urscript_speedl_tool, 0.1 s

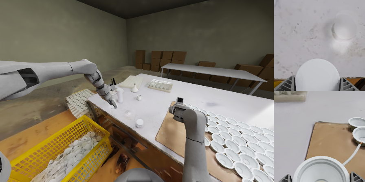R 351 497 529, 35 60 71, 90 -1 -44, 78. L -218 479 555, 18 96 23, 80 0 -61, 61. Base. Camera 646, 0 50 87, 100 0 0

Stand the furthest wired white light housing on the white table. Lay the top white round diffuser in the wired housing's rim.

speedl(in_tool([0.004, -0.037, 0.002, 0.12, 0.02, 0.00]), a=5) # right
rq_move(100) # right
speedl(in_tool([0.000, 0.000, 0.000, 0.00, 0.00, 0.00]), a=5) # left
rq_move(136) # left
set_base([0.000, 0.000, 0.00])
